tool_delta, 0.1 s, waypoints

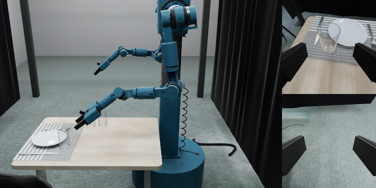R -374 676 2386, -73 68 3, 6 1 100, 72. L -359 729 1500, -79 60 -10, -13 -1 99, 72. Base. Camera 875, 0 34 94, 100 0 0

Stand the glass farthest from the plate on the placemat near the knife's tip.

R500500500 L498500500501500501500 B500500501
